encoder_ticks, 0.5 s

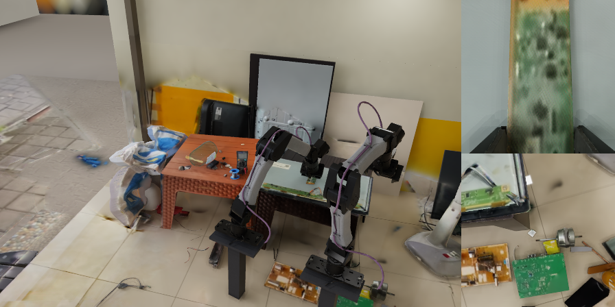R joints -14 75 90 -77 -7 -12, 280 -248 258, 47 1 -88, 1 -100 0, 90. L joints -19 121 86 -24 -16 -24, 501 76 32, 56 9 -82, 16 -99 1, 38. Camera -1042 -399 1039, 74 45 -49, 52 -85 0
1891,2899,3067,1168,1970,1909,90,1830,3425,3026,1781,1870,1774,38

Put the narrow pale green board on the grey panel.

1939,2871,2974,1206,1961,1881,82,1829,3417,3032,1779,1868,1774,61
